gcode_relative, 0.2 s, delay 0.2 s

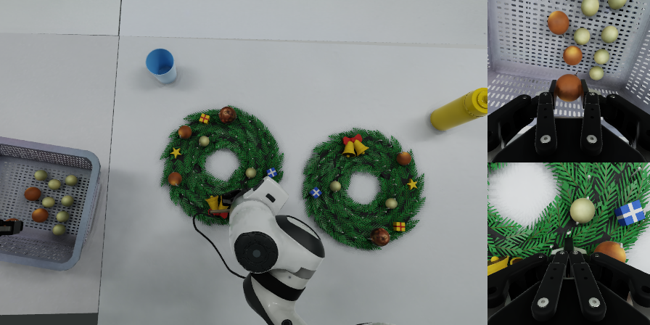R 486 -14 32, 35 4 -94, 8 -100 -2, 0. L 385 516 146, -1 -2 -100, 2 -100 2, 34. Camera 435 1 867, 15 -1 -99, 2 -100 1

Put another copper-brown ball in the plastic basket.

T1 G91 G1 X0.0 Y0.0 Z0.0 A0.0 B0.0 C0.0 S0.3
T2 G91 G1 X0.3 Y-0.4 Z-15.5 A-0.1 B0.0 C-0.2 S33.7
